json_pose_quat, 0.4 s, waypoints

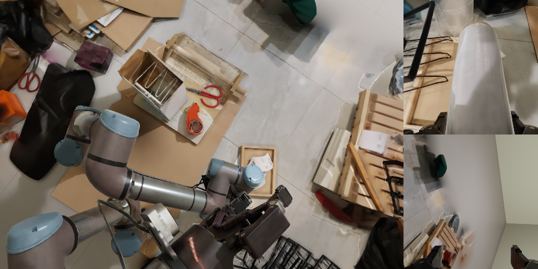R 500 -202 843, 89 1 -46, 46 -6 89, 87. L 427 -342 108, -44 -27 -86, -50 87 -1, 79. Camera 453 -96 1204, 5 7 -100, 82 -57 0
{"right": {"position": [0.500, -0.202, 0.843], "rotation": [0.354, 0.620, 0.589, 0.379], "gripper": 0.087}, "left": {"position": [0.427, -0.342, 0.108], "rotation": [0.257, 0.249, -0.931, 0.074], "gripper": 0.079}}

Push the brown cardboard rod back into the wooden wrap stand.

{"right": {"gripper": 0.088}, "left": {"position": [0.416, -0.348, 0.097], "rotation": [0.266, 0.257, -0.926, 0.073], "gripper": 0.038}}
